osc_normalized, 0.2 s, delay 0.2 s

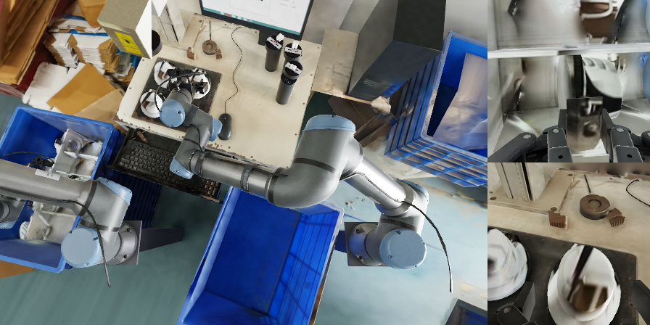R 626 214 107, 78 -2 -63, -1 -100 1, 88. L 244 868 -208, -4 -19 -98, -18 -96 20, 31. Camera 70 2 979, 24 0 -97, 1 -100 0

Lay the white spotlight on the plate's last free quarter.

[-0.213, 0.184, 0.099, -0.072, -0.025, 0.244, -1.00, -0.001, -0.002, 0.000, 0.000, 0.000, 0.000, 0.99]
